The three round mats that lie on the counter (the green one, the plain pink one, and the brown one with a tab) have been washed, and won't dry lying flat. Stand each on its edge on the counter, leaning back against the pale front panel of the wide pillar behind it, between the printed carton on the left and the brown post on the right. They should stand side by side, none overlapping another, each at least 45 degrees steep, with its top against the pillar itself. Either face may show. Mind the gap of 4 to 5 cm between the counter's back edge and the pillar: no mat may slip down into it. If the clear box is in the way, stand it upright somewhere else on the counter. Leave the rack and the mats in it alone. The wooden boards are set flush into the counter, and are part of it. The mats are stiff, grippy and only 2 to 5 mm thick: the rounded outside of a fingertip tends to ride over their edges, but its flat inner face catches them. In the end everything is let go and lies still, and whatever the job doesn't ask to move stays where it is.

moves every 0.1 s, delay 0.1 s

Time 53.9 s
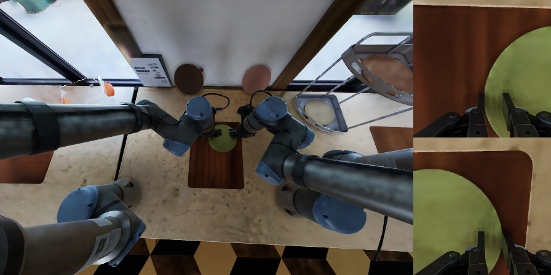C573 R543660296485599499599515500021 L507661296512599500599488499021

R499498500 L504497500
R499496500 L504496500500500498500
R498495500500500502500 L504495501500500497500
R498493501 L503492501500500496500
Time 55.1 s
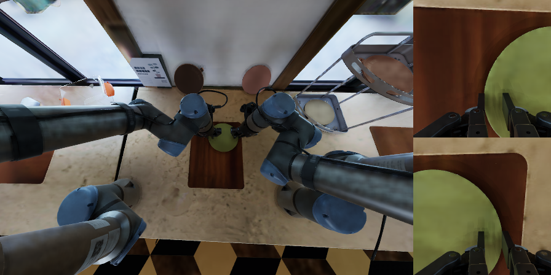C573 R543656296482598499598518499021 L508656295518598500598482500021

R497498500 L503498501
R497498500 L503498501
R497499500 L503498501
R497499500 L503498501
R497499500 L503498501
R497498501 L503497502
R497498502501499501500 L503497503
R497497506503499501500 L503496507502501499500
R497496509504499501500 L503495509503501499500
R497495513505500501500 L503494513506500499500
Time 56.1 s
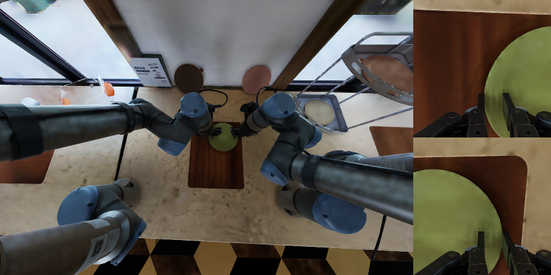C573 R543656297482598501598518500021 L508656297518598501598482499021

R497494515506500501500 L503493516506500499500
R497492520508500501500 L503493520508500499500
R497491522509500501500 L502492521508501499500
R497490526510500500500 L502491526510500499500
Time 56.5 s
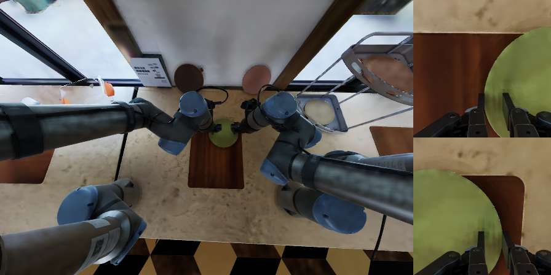C573 R543654302482598508598518501021 L508654302518598508598482498021

R497489528511500501500 L502490528511500499500
R497489531511499500500 L503490531512500499500
R497490531511499501500 L503490531512500499500
R497491531512500500500 L503490532512500499500
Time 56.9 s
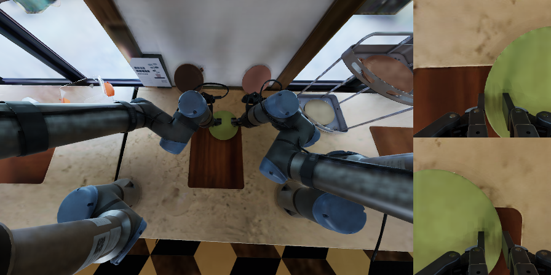C573 R543651312482596521598518504021 L508651312519596521598482495021

R497490531512500501500 L503489532512500500500
R497490531512500500500 L503489532512501500500
R498491531512499501500 L503490532512501499500
R498492531512500501500 L503491531512501499500
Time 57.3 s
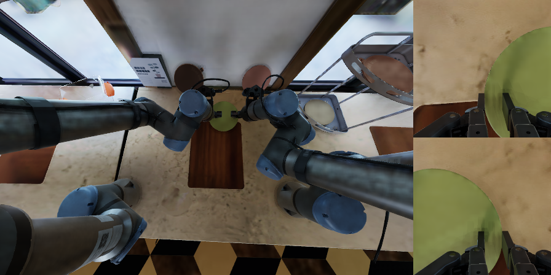C573 R543648323482592535598517506021 L508648324518592535598483493021

R498492531512499501500 L503491532512500499500
R498492531512500500500 L503491532512500500500
R497492532512499500500 L502491532512500499500
R497493532512500500500 L502492531513500499500
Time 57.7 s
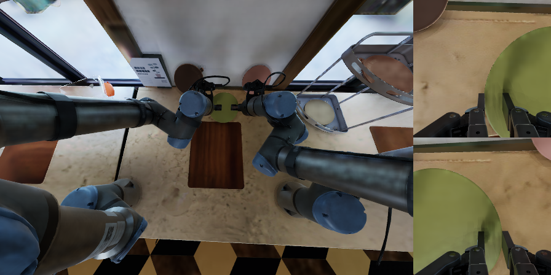C573 R543645334482586549598516509021 L508646335519586548598484490021

R498493531512500500500 L502492531513500499500
R498494531512500500500 L503493531512501499500
R498494531512499500500 L503493532512501500500
R498496531512499500500 L503495531512501500500
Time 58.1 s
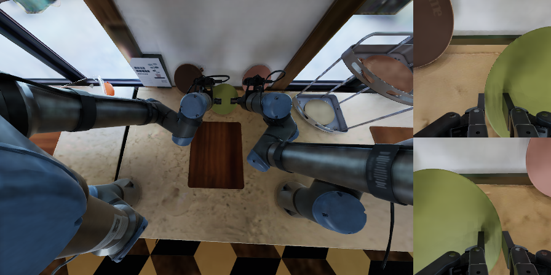C573 R543643346482577561598514511021 L508643346519577561598485488021

R498496531512500501500 L503495531512500500500
R498497531512500501500 L503496531512500499500
R498498531512500500500 L502496532512500499500
R498500530511499500500 L502498531512501499500
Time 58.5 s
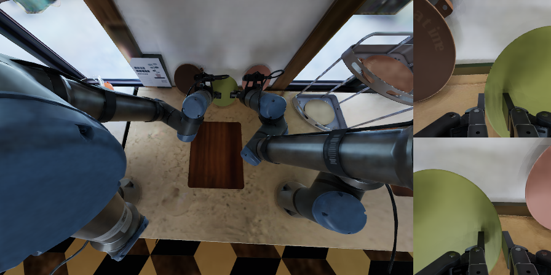C573 R543641357482567572598512513021 L508642357519567572598488486021

R498501530511499500500 L502499530511501499500
R498502527510499500500 L503501527510500500500
R498502524509500500500 L503501524509500500500
R498503520508500500500 L503501520508500500500
